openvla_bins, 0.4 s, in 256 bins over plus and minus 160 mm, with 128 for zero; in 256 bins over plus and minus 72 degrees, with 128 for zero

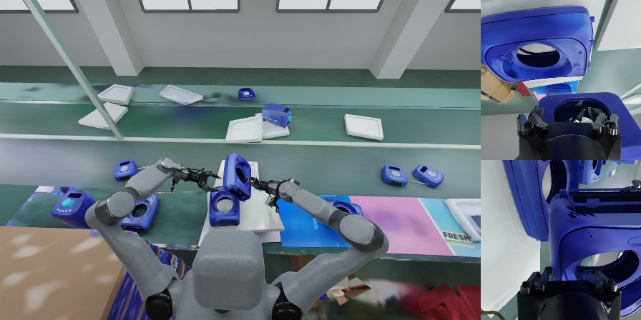R 28 121 1104, -68 -10 73, -58 -54 -61, 34. L -111 135 1053, 89 31 35, 4 -79 62, 78. Camera 1191, -1 -65 -76

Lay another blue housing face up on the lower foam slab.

189 162 119 128 164 92 40 114 100 197 146 112 137 226
